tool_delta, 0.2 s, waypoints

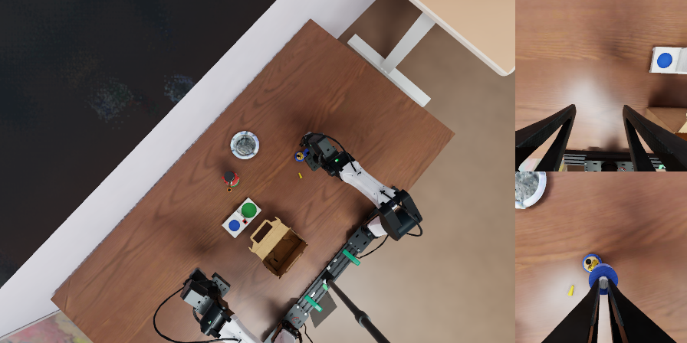R 197 1258 242, -25 91 32, 78 0 62, 12. L -170 1162 -236, -19 97 16, 67 1 74, 62. Camera 1345, -1 99 13, 100 1 0

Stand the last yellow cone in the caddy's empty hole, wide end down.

R488548527495497513489 L499501501499499500499
